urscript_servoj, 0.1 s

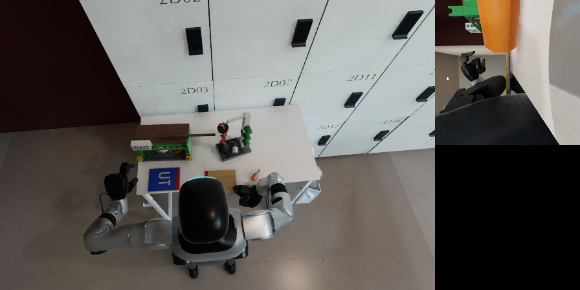R joints -18 -37 19 33 90 81 -21, 210 -103 4, 29 96 -1, -1 -1 -100, 4, tips -13 81 123, -13 94 122, -50 44 58. L joints -3 82 -53 7 -3 -16 76, 269 289 131, 69 -38 -61, 65 -4 76, 46, tips 12 56 125, 13 110 132, 46 41 54. Camera -126 -34 1085, 46 -1 -89, -7 -100 -2
servoj([-0.3102, -0.6488, 0.3231, 0.5706, 1.5691, 1.4155, -0.3593]) # right
rq_move(244) # right
set_thumb([-0.013, 0.081, 0.123]) # right
set_index([-0.013, 0.094, 0.122]) # right
set_middle([-0.050, 0.044, 0.058]) # right
servoj([-0.0550, 1.4324, -0.9295, 0.1241, -0.0494, -0.2816, 1.3227]) # left
rq_move(132) # left
set_thumb([0.012, 0.056, 0.125]) # left
set_index([0.013, 0.110, 0.132]) # left
set_middle([0.046, 0.041, 0.054]) # left

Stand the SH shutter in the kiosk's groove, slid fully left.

servoj([-0.2797, -0.6549, 0.2951, 0.5309, 1.6272, 1.4269, -0.4288]) # right
rq_move(255) # right
servoj([-0.0525, 1.4292, -0.9330, 0.0917, -0.0046, -0.2681, 1.3496]) # left
rq_move(170) # left
set_index([0.013, 0.109, 0.132]) # left
